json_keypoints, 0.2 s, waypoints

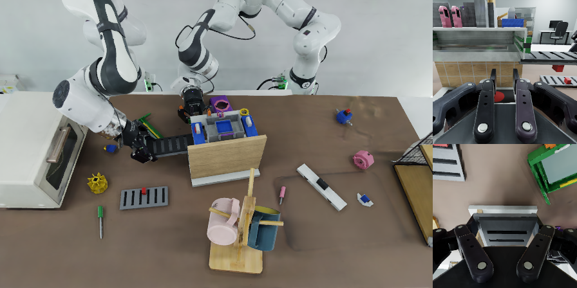R 513 -220 123, -9 51 -85, -98 -18 0, 73. L 412 -73 123, 99 17 0, 17 -99 0, 27. Camera 1031 -35 884, -58 3 -81, 1 100 2
{"right": {"points": [524.0, -281.2, 225.0, 558.6, -211.1, 122.8, 467.5, -228.0, 122.4]}, "left": {"points": [293.7, -93.2, 123.5, 415.9, -96.0, 123.3, 408.0, -49.9, 123.3]}}

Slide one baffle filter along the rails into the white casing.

{"right": {"points": [522.8, -278.3, 232.1, 539.1, -211.9, 129.9, 486.8, -221.6, 129.2]}, "left": {"points": [294.0, -93.1, 123.6, 416.2, -95.7, 123.3, 408.4, -50.1, 123.4]}}
